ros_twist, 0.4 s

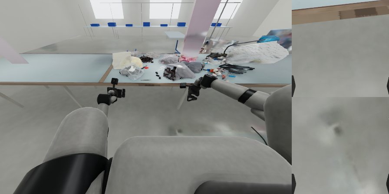R 545 -300 56, 17 5 -98, 92 -38 14, 89. L 584 284 79, 86 -7 -50, -12 -99 -5, 89. Base. Camera 62 58 534, 70 0 -71, 0 -100 0

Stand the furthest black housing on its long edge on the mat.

right_twist: {linear: {x: -0.020, y: -0.020, z: 0.083}, angular: {x: -0.21, y: 0.34, z: 0.52}}
right_gripper: {position: 0.089}
left_twist: {linear: {x: -0.009, y: -0.001, z: 0.076}, angular: {x: -0.11, y: -0.09, z: -0.07}}
left_gripper: {position: 0.089}
cmd_vel: {linear: {x: 0.000, y: 0.000}, angular: {z: 0.000}}
